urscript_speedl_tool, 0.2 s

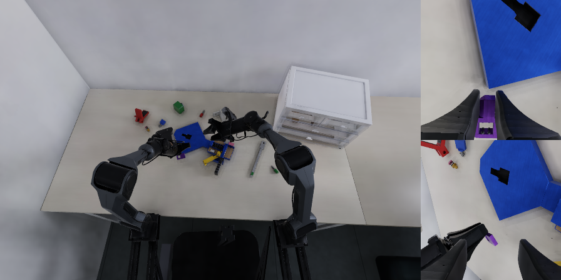R -12 852 467, -78 63 8, 61 78 -17, 45. L -164 929 422, 17 93 32, 96 -23 16, 13. Camera 992, -1 89 46, 100 1 0

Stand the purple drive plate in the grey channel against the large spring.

speedl(in_tool([0.017, -0.032, -0.021, 0.21, 0.07, 0.42]), a=5) # right
rq_move(136) # right
speedl(in_tool([0.042, 0.105, 0.014, -0.30, 0.40, 0.01]), a=5) # left
rq_move(255) # left
